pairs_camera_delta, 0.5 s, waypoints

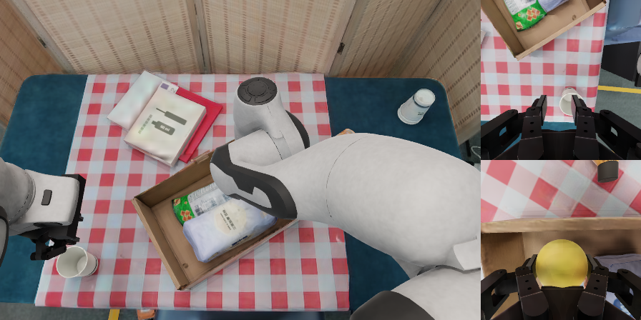R 33 13 845, 1 40 91, 51 78 -35, 55. L -313 126 590, 1 40 91, 2 91 -40, 32. Camera 869, -1 -40 -92

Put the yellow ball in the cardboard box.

R: position x=+0 y=+10 z=+36 rotation rx=+0.1 ry=-0.5 rz=-0.4 grip=-26 | L: position x=+0 y=+0 z=+0 rotation rx=+0.0 ry=+0.0 rz=+0.1 grip=+1
